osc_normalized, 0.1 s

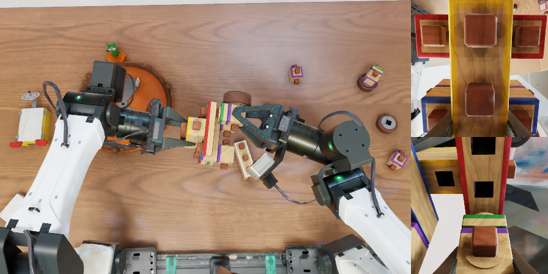R 257 -26 316, 36 93 9, -12 -5 99, 31. L 244 61 250, -6 -93 -35, 98 -11 14, 31. Camera 23 33 887, 32 0 -95, -1 -100 0

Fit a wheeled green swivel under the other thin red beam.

[-0.006, 0.015, 0.002, 0.002, 0.003, 0.014, 1.00, -0.002, -0.001, -0.004, 0.010, 0.001, -0.006, 1.00]
